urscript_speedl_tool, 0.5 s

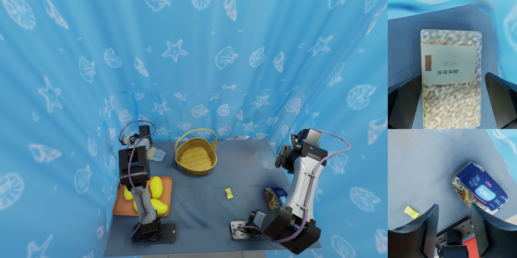R 417 656 341, 25 88 40, 84 0 -54, 46. L -338 845 559, -63 71 31, 18 -26 95, 85. Camera 893, 0 75 66, 100 -1 0

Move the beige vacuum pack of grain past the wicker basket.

speedl(in_tool([0.000, 0.000, 0.000, 0.00, 0.00, 0.00]), a=5) # right
rq_move(119) # right
speedl(in_tool([-0.018, 0.009, 0.024, 0.30, 0.00, 0.29]), a=5) # left
rq_move(5) # left
